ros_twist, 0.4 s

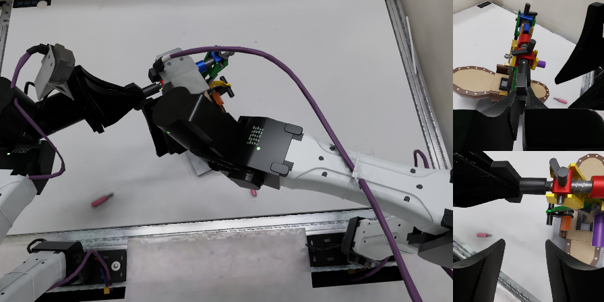R 231 70 246, 67 54 -50, 50 -83 -23, 50. L 284 123 257, 40 -92 0, -88 -38 28, 9. Camera -30 -28 804, 33 -1 -94, -7 -100 -1

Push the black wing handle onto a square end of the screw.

right_twist: {linear: {x: 0.000, y: 0.000, z: 0.000}, angular: {x: 0.00, y: 0.00, z: 0.00}}
right_gripper: {position: 0.051}
left_twist: {linear: {x: 0.004, y: -0.011, z: 0.000}, angular: {x: 0.02, y: -0.07, z: -0.02}}
left_gripper: {position: 0.000}
